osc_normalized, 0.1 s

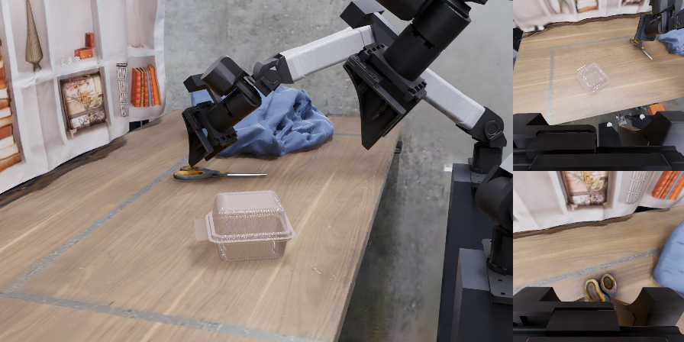R 599 -51 45, 77 -21 -60, -27 -96 -2, 52. L 201 292 206, 63 -13 -77, -20 -98 1, 74. Camera 139 1160 419, 26 -92 -30, -96 -27 -1

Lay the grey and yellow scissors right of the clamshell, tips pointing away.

[0.015, -0.010, -0.005, 0.004, -0.006, -0.021, -0.41, 0.000, 0.000, 0.000, 0.000, 0.000, 0.000, -1.00]
